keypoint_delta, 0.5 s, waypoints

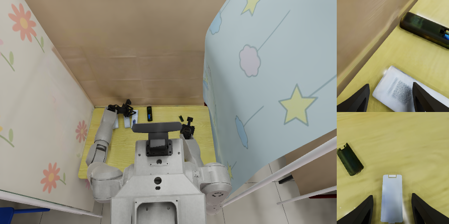R 122 1347 714, 15 69 71, 96 6 -26, 47. L -331 1344 872, 68 64 36, 53 -9 -84, 52. Camera 1372, -2 84 54, 100 3 0

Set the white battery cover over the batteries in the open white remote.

R501513505496500502504501500 L499512497503500497498500504
